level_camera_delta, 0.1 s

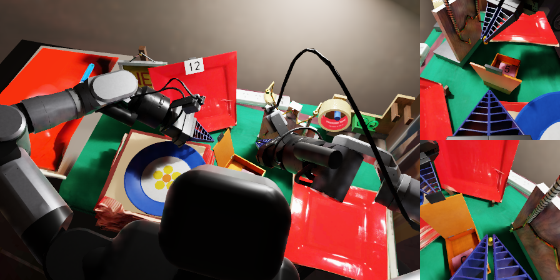R 135 724 483, -45 60 66, 82 -1 57, 10. L 3 728 496, 83 54 -13, -15 0 -99, 0. Camera 843, 0 83 56, 100 0 0

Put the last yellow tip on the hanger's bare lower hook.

R508488510502518499490 L500500500
